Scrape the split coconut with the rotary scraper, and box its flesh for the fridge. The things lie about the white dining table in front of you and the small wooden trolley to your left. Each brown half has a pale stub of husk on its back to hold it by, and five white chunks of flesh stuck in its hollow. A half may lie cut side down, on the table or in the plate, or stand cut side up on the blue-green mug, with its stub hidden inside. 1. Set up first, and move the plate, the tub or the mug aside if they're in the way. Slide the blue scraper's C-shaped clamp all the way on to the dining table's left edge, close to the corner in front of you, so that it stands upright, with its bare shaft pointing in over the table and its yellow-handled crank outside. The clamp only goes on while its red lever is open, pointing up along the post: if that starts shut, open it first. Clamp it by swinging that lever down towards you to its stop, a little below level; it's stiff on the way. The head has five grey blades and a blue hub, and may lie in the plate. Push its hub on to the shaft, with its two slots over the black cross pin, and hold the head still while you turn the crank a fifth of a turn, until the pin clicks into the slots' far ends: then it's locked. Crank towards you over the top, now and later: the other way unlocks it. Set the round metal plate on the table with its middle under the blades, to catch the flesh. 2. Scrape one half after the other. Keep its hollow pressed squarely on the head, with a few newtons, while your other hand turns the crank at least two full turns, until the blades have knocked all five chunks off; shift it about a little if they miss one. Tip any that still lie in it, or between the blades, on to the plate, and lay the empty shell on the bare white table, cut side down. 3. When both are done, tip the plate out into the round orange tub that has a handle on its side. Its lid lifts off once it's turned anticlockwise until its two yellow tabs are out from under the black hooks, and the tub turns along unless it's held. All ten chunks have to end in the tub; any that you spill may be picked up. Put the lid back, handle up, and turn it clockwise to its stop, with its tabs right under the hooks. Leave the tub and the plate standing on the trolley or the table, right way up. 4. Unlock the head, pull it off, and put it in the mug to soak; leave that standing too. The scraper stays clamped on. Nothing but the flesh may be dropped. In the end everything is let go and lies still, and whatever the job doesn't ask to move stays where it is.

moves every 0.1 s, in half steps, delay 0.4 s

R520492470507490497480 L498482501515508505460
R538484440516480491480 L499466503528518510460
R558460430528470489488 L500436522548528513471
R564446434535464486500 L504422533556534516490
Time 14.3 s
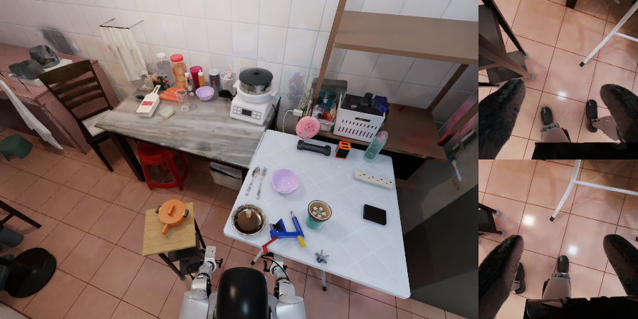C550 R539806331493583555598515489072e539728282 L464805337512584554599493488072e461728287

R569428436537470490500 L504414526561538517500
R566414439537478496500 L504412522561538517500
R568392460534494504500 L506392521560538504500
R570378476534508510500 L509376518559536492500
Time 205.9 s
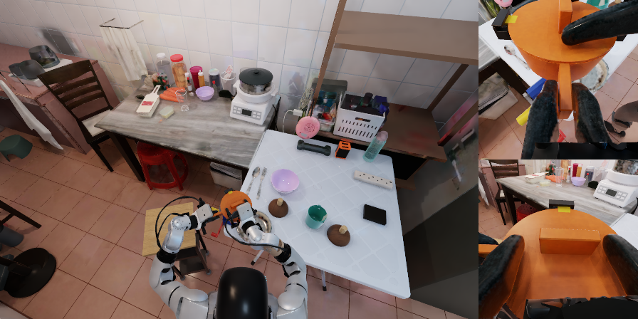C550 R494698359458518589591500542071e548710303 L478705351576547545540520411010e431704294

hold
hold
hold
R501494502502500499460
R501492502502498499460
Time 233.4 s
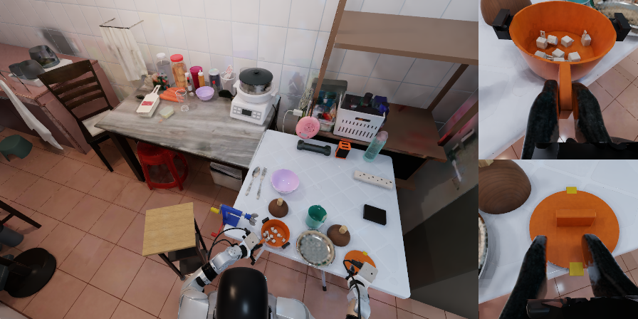C550 R619746308547559565579505438029e572704244 L523748337575549544551498414010e454726289

R504498499
R504496499
R504496499
R504496499
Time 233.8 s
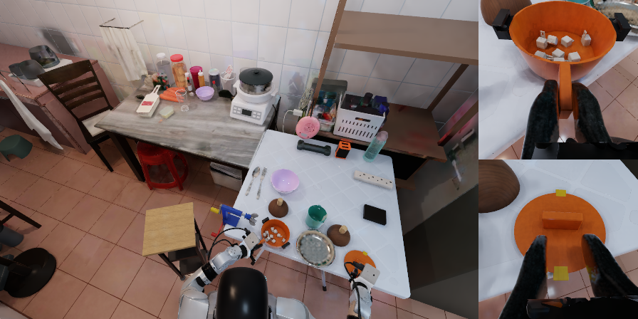C550 R621746307549558565579501439029e572704244 L523748337575549544551498414010e454726289

R504496499
R502496499
R504496499
R504496499
R502496499499500498540
R502496499499500498540
R511506511499500498529
R520514522501500497510
R529520529
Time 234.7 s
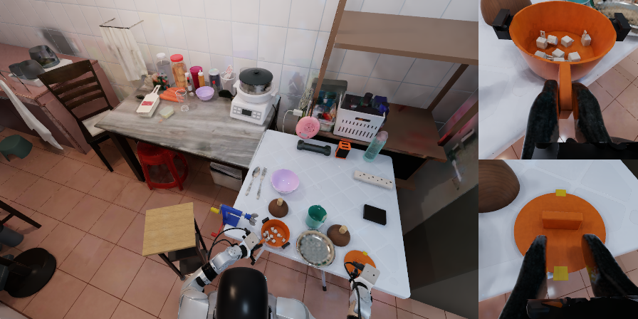C550 R621746307549558565579501439036e572705244 L523748337575549544551498414010e454726289

R532526526500500494500
R532526526498500494500
R533528523498500494500
R521522509
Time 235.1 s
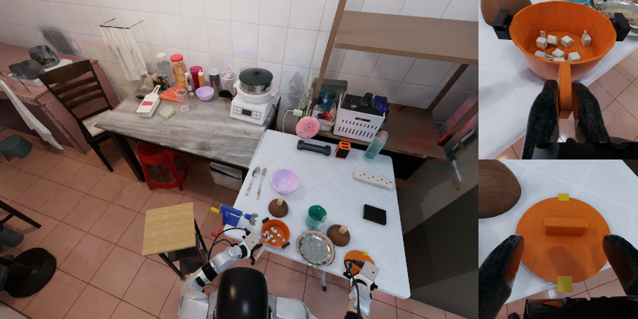C550 R623747310549557566579502439071e572706248 L523748337575549544551498414010e454726289

R511512496
R501506493
hold
hold
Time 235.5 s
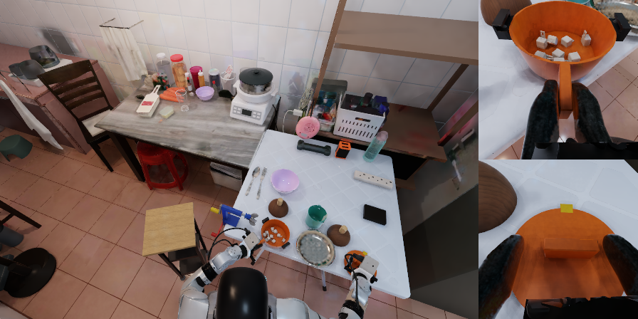C550 R628751317551554567579500439071e574709257 L523748337575549544551498414010e454726289

hold
hold
R500500500499498498460
R502502499499500498460
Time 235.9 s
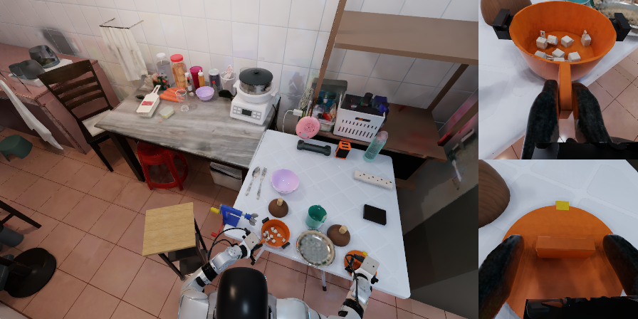C550 R628752316551555566579499439071e574709258 L523748337575549544551498414010e454726289

R502502499499500498460
R502502499500500500460
R499474498500500500460
R499446498500500500460
R478418511500486500490
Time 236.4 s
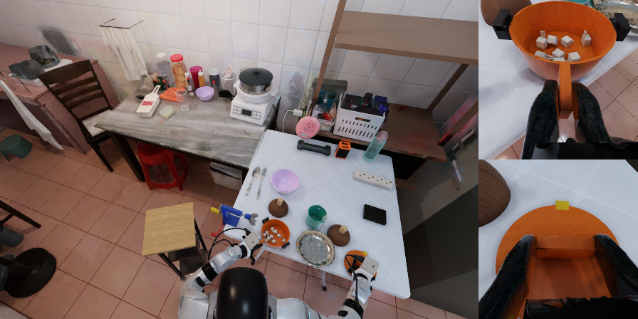C550 R629752316551555566580498440050e574709257 L523748337575549544551498414010e454726289

R458402530503470497490
R431424538501454497490
R416448544501446497490
R410464544499442496490
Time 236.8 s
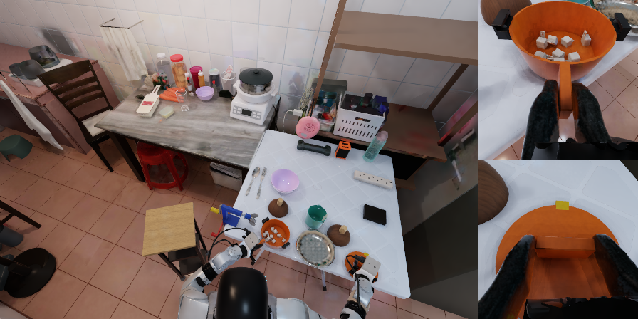C550 R628749314551557565580497440050e574707255 L523748337575549544551498414010e454726289

R410470540498440494490
R414470538497440493490
R413476535497440493490
R412478533497440493490
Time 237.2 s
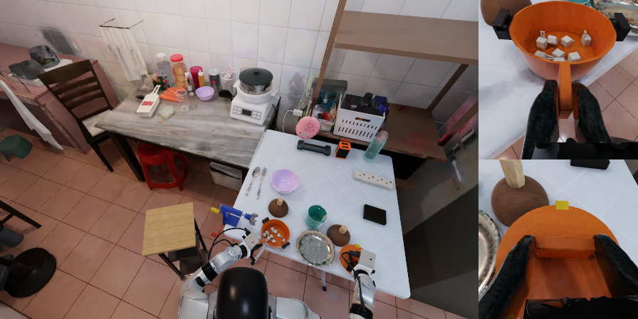C550 R617738319533558575593495463050e576699250 L523748337575549544551498414010e454726289

R411480531495440493490
R414478532495442493490
R414478532496442495490
R413482530496442495490
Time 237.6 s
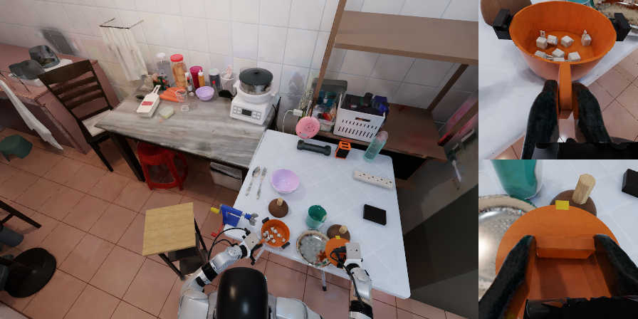C550 R602734325506559581600492499050e578695251 L523748337575549544551498414010e454726289

R414484528496440495490
R419486524493444494490
R426490519491448495490
R438494516491456495490
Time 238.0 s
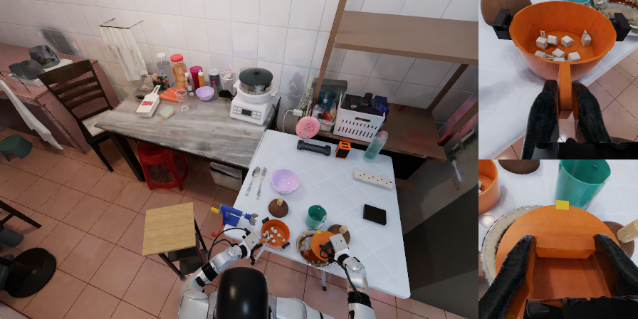C550 R586731331479561576593489535050e579692256 L523748337575549544551498414010e454726289

R447498513491462495490
R472502505494478496490
R491504499496492500490
hold
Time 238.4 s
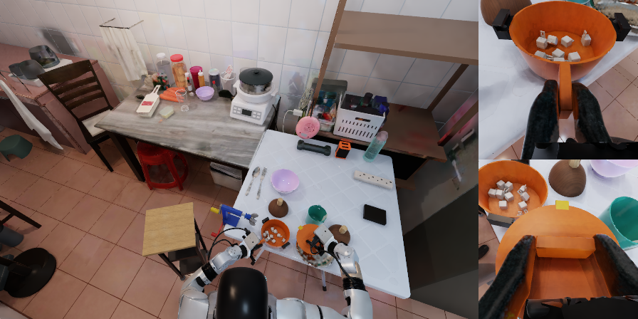C550 R570727337455563563575487565050e580691264 L523748337575549544551498414010e454726289

R501494504
R500494506
R500494506
R500494506
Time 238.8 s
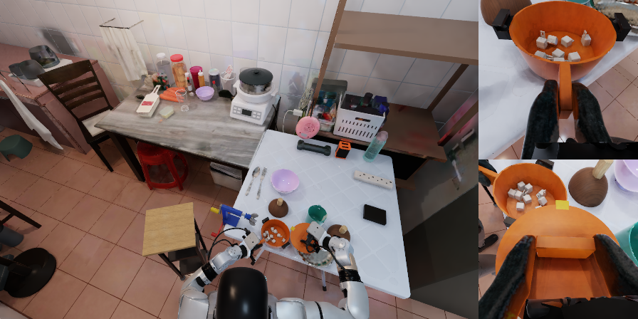C550 R565728337449567554565489575050e580691268 L523748337575549544551498414010e454726289

R502492506
R502492506
R502492506
R502490506
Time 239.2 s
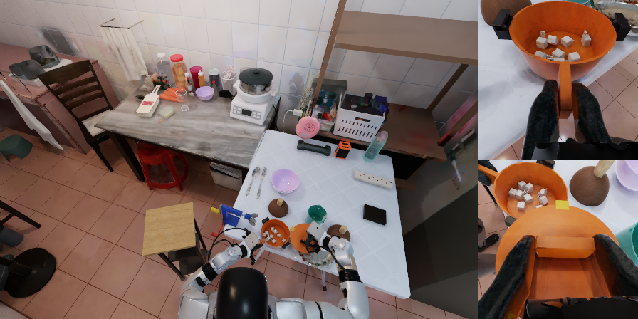C550 R565728337449567554565489576050e580691269 L523748337575549544551498414010e454726289

R500492506
R500492504
R469496514501488508490
R441502524500476515490
R421508529497468519490
R423518522490466519490
R421516523492466518490
R419516524492468518490
R422522525494478513490
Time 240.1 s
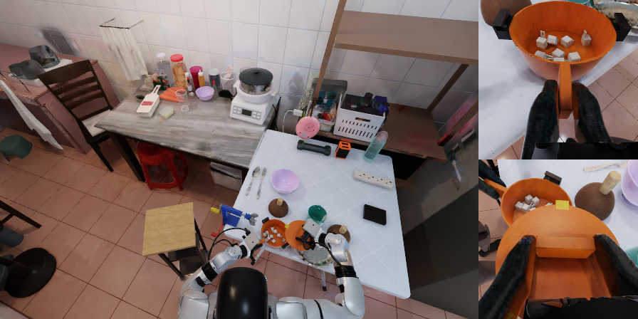C550 R558727340440563549558492581050e579694273 L523748337575549544551498414010e454726289

R422526527497486508490
R453516517499494503490
R478504511
R498496505
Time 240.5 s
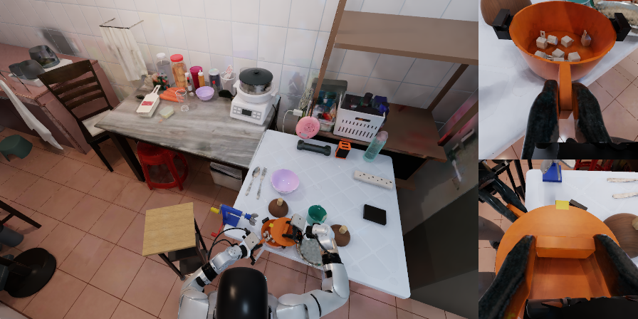C550 R543730345424556533541501591050e574700284 L523748337575549544551498414010e454726289

R496492506
R495490504
R495490504
R493490505
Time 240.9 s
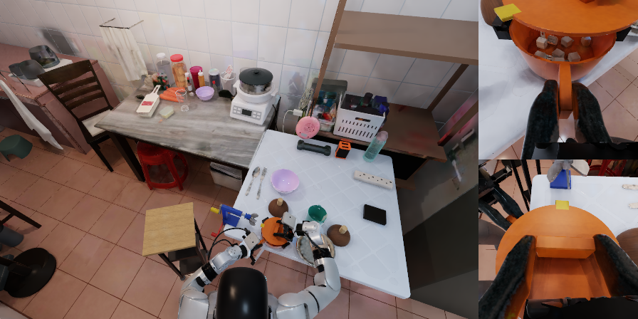C550 R536734347422556529537504593050e571703289 L523748337575549544551498414010e454726289

R495490504
R495490504
R495490504
R495490504
R495490504
R495490504
R495492504
R496496501
R498496501
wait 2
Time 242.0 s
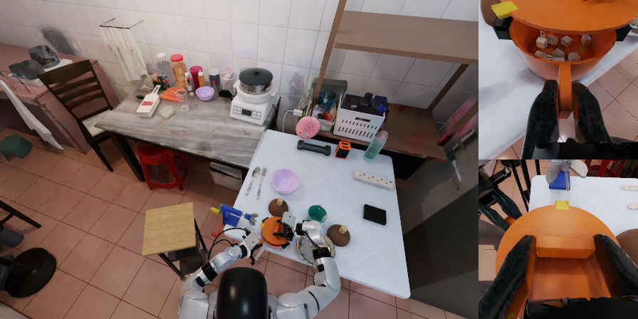C550 R536733347422556529537503593050e571703289 L523748337575549544551498414010e454726289

hold
R500512504503498503490
R500526506504496505490
R502532506503498503490
R504530500502502499490
R502526499
R499526498
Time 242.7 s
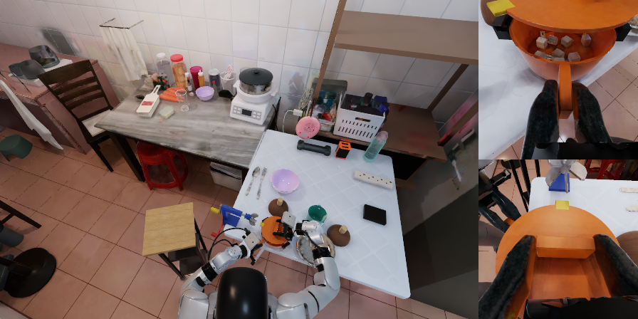C550 R535734348421553530536503593050e570704289 L523748337575549544551498414010e454726289

R497526499
R501526497
R501526497497502499490
R500524496
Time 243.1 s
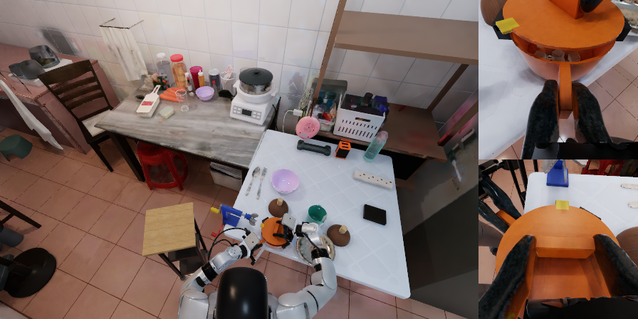C550 R536738349421553531537502593050e569706290 L523748337575549544551498414010e454726289

R499518498497516499490
R500516500497530499490
R502514499497544499490
R502514499495550498490
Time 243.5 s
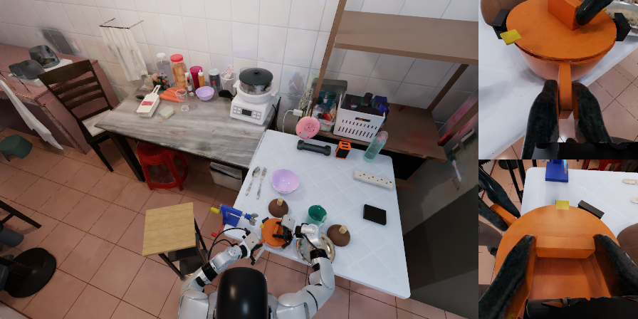C550 R536741349421553531538502593050e568707289 L523748337575549544551498414010e454726289

R502512499495554498490
R504512499495554498490
R506512498495552498490
R506512498493548499490
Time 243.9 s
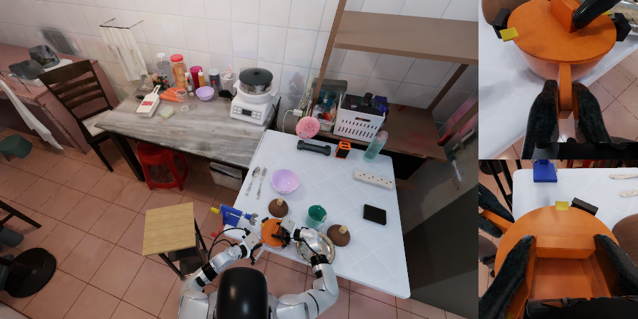C550 R536741349429551548556501583050e570709283 L523749337575550544552498414010e454726289

R505510496493546499490
R506510493493544499490
R506510493495538498490
R501506493496532500490
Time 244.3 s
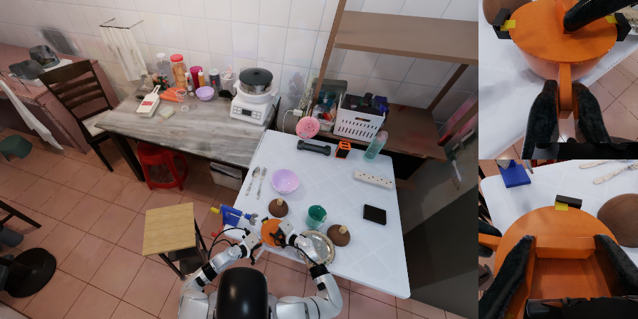C550 R536742350447552567579501562050e571711277 L523749338575550545552499415010e454726289

R502504495497524499490
R502502495496518500490
R500502496498510501490
R499502496
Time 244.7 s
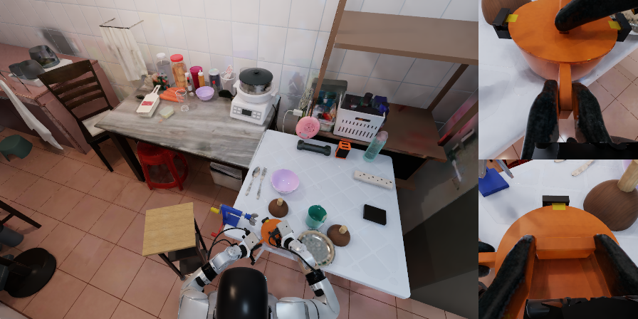C550 R537742350462554575590501544051e569714275 L523749337575550544551498414010e454726289

R497502497
R497502497
R497502497
R497502497
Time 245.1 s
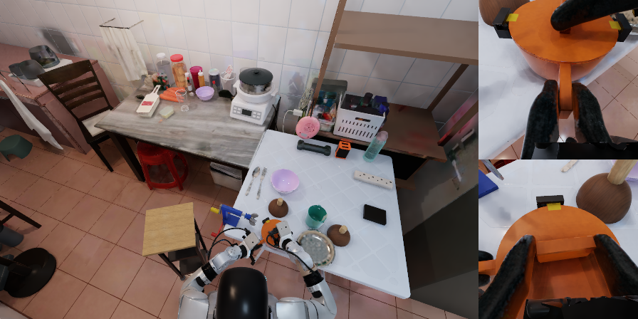C550 R538742350470555578594501535051e568716274 L523749337575550543551498414010e454726289

R495502498
R495502498
R495502498
R495502498
R495502498
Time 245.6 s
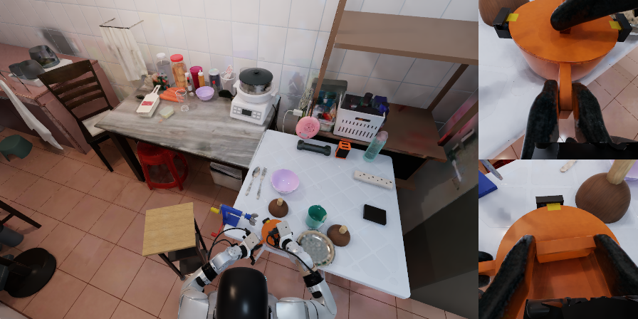C550 R538742350470555578594501535051e568716274 L523749337575550543551498414010e454726289

R497502497
R497502497
R497500499500500500514 L500498500500500500536
R500500500500500500512 L500498500500500500536
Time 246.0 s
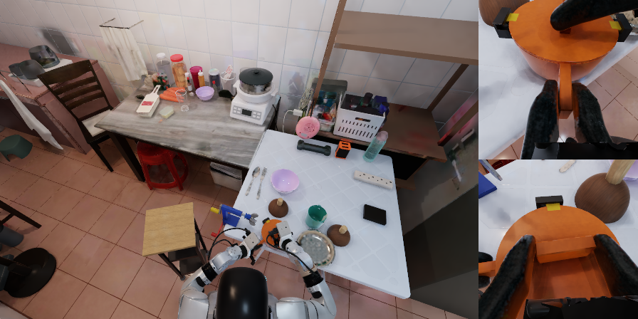C550 R538742350471555578594501534051e568717274 L523749337575550543551498414010e454726289

R503484497500500500510 L480486482498504501528
R507468491 L460472469500504500509
R504452494494494491500 L434458470513508510500
R501446502492490486500 L421450480524512518500
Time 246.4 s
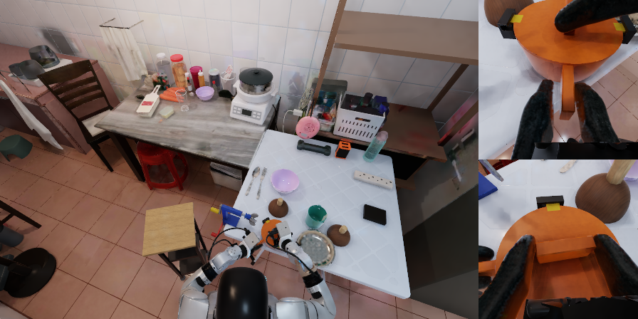C550 R537741350471554579594501534056e568717274 L523749338574549545553499415027e453726289

R494450511486482480500 L414454495533514530500
R490458513482480477500 L419458502539514534500
R490470517476478471500 L421464512543512537500
R488484518472476468500 L419466519545512538500
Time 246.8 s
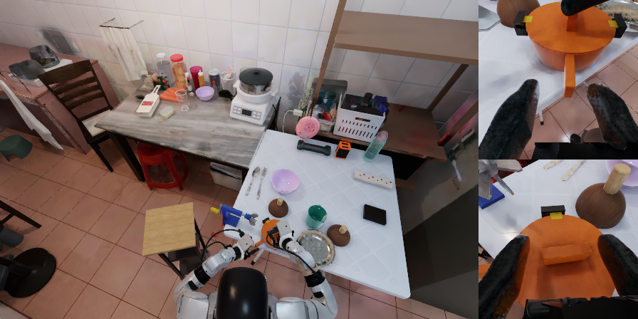C550 R537735349469555578593500537061e569714276 L514744335572550548553505415045e447724286

R488490520471476466500 L423472528545514538500
R494494522471478466500 L423476535545514538500
R494494524473480465500 L424484547545512538500
R496494523475480465500 L421492555546510540500
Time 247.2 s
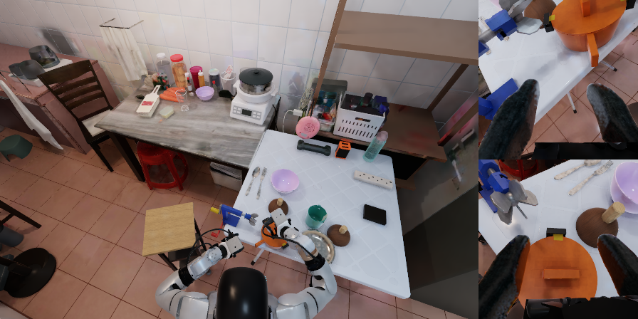C550 R532724353466564570586490550061e569705289 L499738337565552555543534417045e434716285

R491498521476482462500 L423498567545510542500
R487496520478482461500 L423506572545510542500
R481498518482484460500 L425512577544508545500
R481498516484486459500 L421516579544508545500
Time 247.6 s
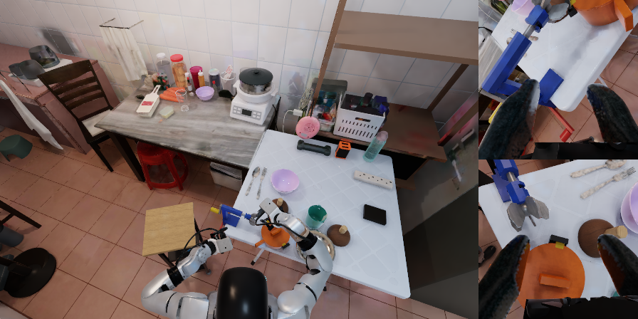C550 R527720357468578554573483567061e564691302 L486733343558548565528564428045e427707282

R473506507488490459500 L432522583539506543500
R469506504492494458500 L442528586535506540500
R467508498497496460500 L467530573520502529500
R470506499500498461500 L482536559508500520500
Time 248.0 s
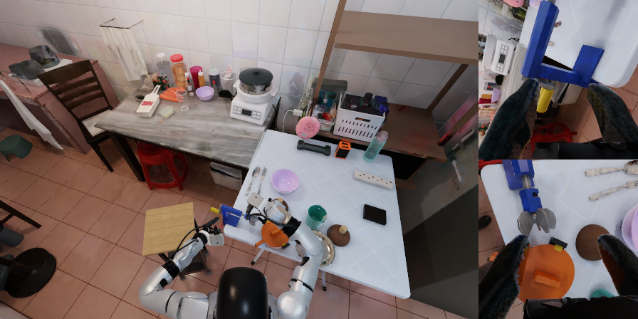C550 R518718359480590538554478581061e550678310 L474733358552538576506588452045e427705286

R474504500501500465500e416482495 L494532545499498513500
R475502501503502469500e416486488 L494528539497496510500
R496498506503506481500 L488518524497496508500
R511494511504508490500 L483512511497496508500
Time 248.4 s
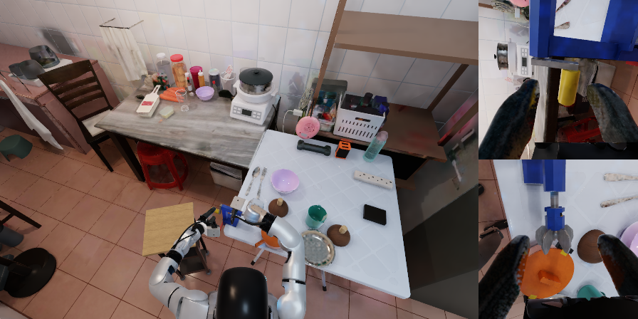C550 R509721357495595532541472587061e536674313 L471736370551531580493594468045e432707292

R521486515505510496500 L481504506499496507500
R517484515507508497500 L485500506498496505500
R514484514507506497500 L485500506498496505500
R514484514507506497500 L485500506498496505500
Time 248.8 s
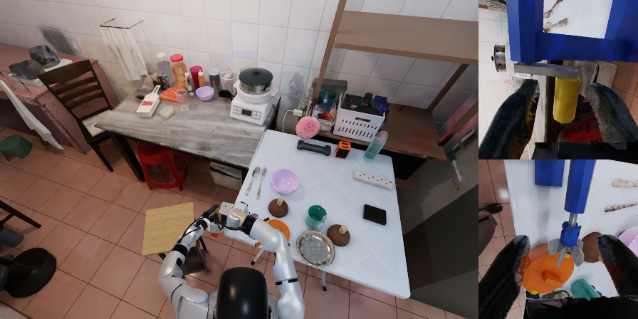C550 R503723355508595531533468589061e524673312 L472740375550532580490594468045e437709298

R514484514506508500500 L485500506498496505500
R514484514506508500500 L485500506498496505500
R514484514506508500500 L487500505
R515484516506508498500 L489498504
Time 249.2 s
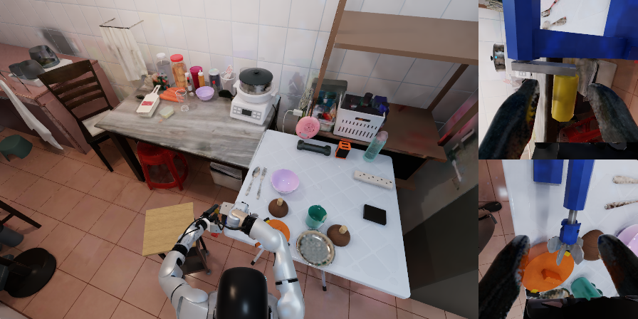C550 R504723355509595531533468589061e524672312 L472740375550533580490594468045e437709298

R515484516506508498500 L489498504
R514488514506506498500 L489498504
R510490509506504498500 L491498504
R510490509506502498500 L491498504
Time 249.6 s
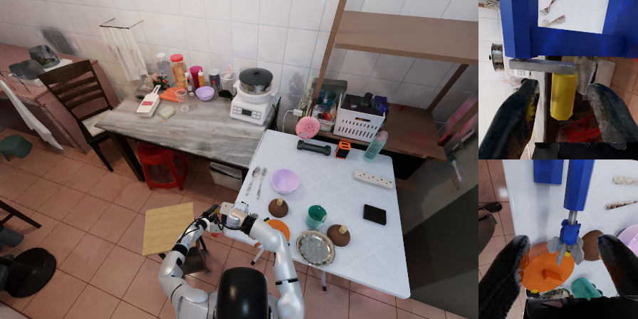C550 R504723355509595531534468588061e524672312 L472740375549534580489594467045e437709298

R510490509506504498500 L491498504
R510490509504504499500 L491498504
R510492509504504499500 L491498504
R510492509504504499500 L491498504
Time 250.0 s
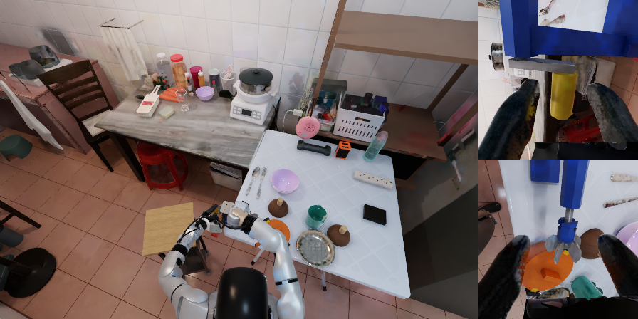C550 R504722356509594531534467588061e524672312 L472740375549534580489594467045e437709298

R511492511504504499500 L491498504
R511492511504504499500 L491498504
R510492509504504499500 L491496504
R510492509506504498500 L494496502
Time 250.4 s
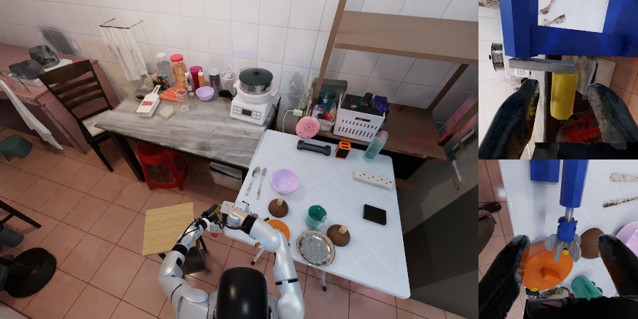C550 R504722356509594531534467588061e524672312 L472740375549534580489594467045e437709298

R510490509506504498500 L496498501
R510492509504504499500
R510492509504506499500
R510492509504506499500
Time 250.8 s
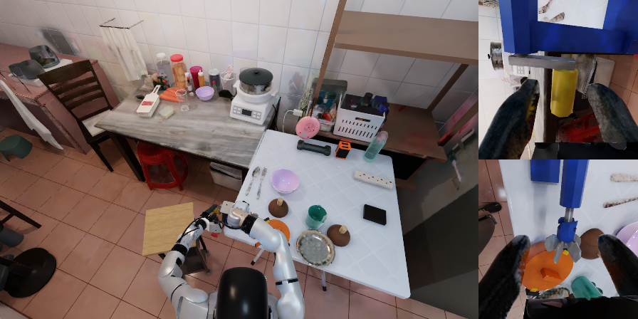C550 R504722356509594531534467588061e524672312 L471740376548535580489594467045e437709298

R512492508504506499500
R510492509
R510492509
R515504516504504500481 L498498501501500502460
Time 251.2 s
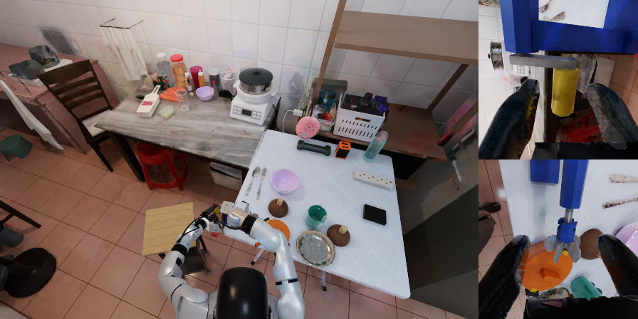C550 R504722356509594532534467588061e524672312 L471740376548535581489594467045e437709298

R520516524504506500481 L500498500503502501460
R520526529504506500488 L500498500503502501468
R516526530506504500500 L502500499502502499480
R512530525506502498500 L513500501500500500480
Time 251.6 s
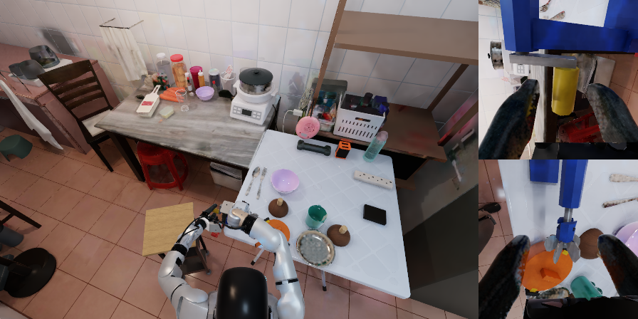C550 R504722356509594532534467588058e524673312 L470740376548535581488594467039e437709298

R512530525506502498500 L527500502500500500480
R513516521505502496500 L528500510
R513502516507504495500 L530496516
R513494512505504496500 L521500515500506496490
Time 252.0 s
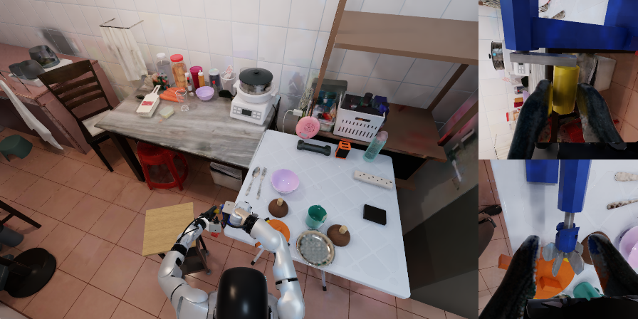C550 R506729359507595531536469588042e524677313 L470740376548534581488594467021e437709298

R513492510505504496500 L511500513502506495490
R512492508 L510498504502506495490
R510494509 L509498501
R510494509 L506498500
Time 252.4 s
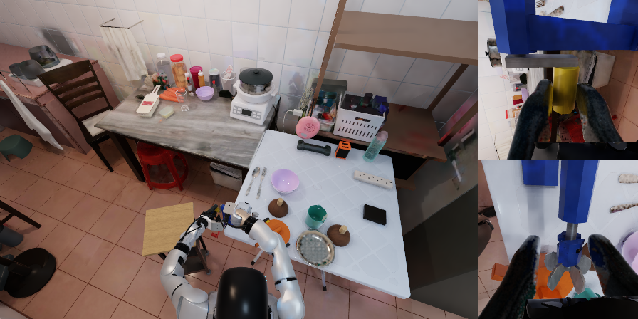C550 R506732360508595532536468588042e523679313 L471741378545536582487593466021e439709299

R510492509 L508498499
R512492508 L508498499
R510492509 L509498501
R510494509 L509498501
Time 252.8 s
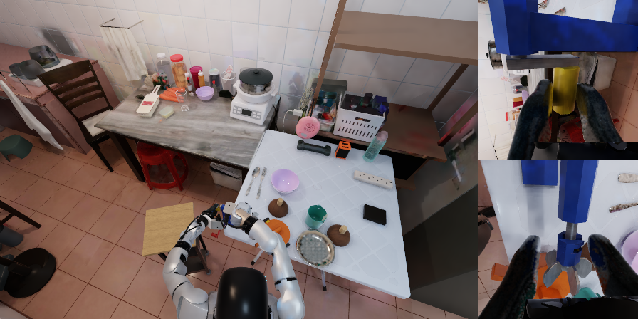C550 R506732360508595532536468587042e523679313 L472741379546535581487593467020e440709301

R513492510 L508498499
R510492509 L508498499
R512492508 L508498499
R512492508 L508498499
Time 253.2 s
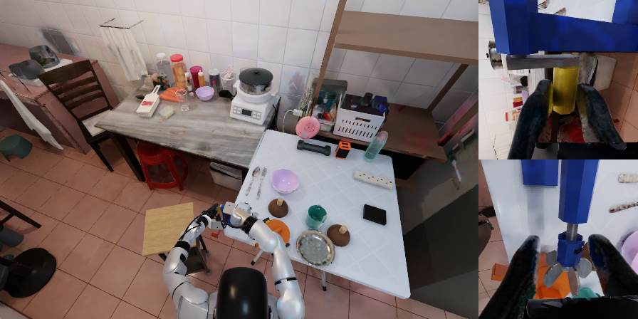C550 R506732360508595532536468587042e523679313 L472741379547535581487593467020e440709301

R512492508 L508498499
R513492510505504496500 L508498499
R513492510505504496500 L508498499
R518492512507502497492 L506498500
R521492515511500496492 L506498500
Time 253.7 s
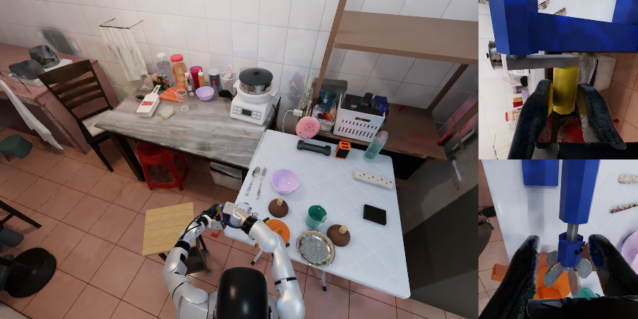C550 R505732360508595532536468588042e523679313 L472741379547535581487593467020e441709301

R521492515511500496495 L506498500
R518494512509500496500 L506498500
R515494511507502497500 L506498500
R512494508506502498500 L506498500
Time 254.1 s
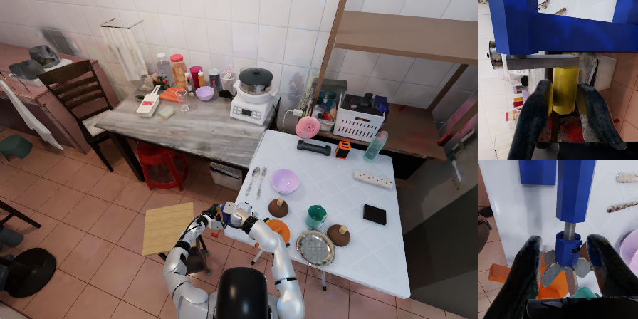C550 R506732361508594533535466587037e524679313 L472741379547535581487594467020e441709301

R509492507 L506498500
R509494507 L506498500
R509494507 L506498500
R511494506 L506498498
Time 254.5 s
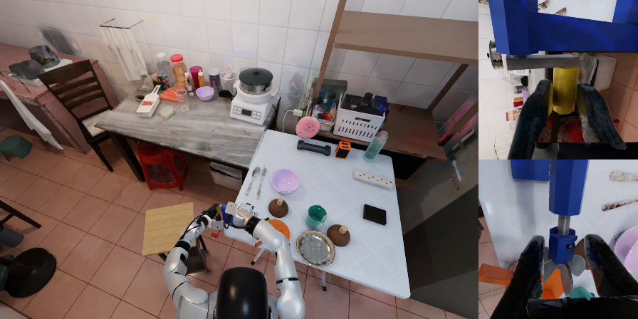C550 R508732362509592537533462586035e526679313 L472741379547535581487594467020e441709301

R511494506 L506498498
R509494507 L506498498
R510492509 L506498498
R510492509 L506498498
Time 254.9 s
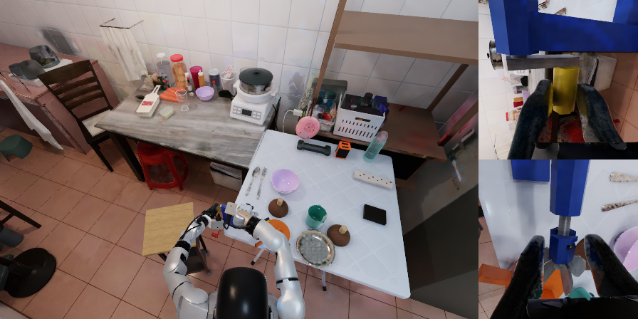C550 R508732362509592537533462586035e526679313 L472741379547535581487594467020e441709301

R509494507 L506498498
R509494507 L504498499
R509492507 L504498499
R509492507 L504498499
